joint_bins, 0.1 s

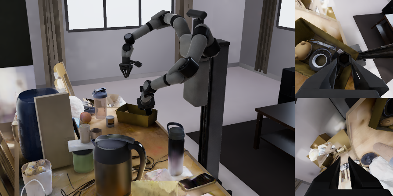R joints -64 92 -74 -104 -28 -40 -52, 306 -384 212, 0 1 -100, 66 75 1, 21. L joints -54 35 -86 -102 28 17 -43, 270 -57 95, -36 -57 -74, -93 31 21, 37. Camera 913 1703 845, -32 -88 -34, -94 34 0

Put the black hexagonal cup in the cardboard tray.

128 128 128 128 128 128 128 60 129 128 128 130 127 127 128 0
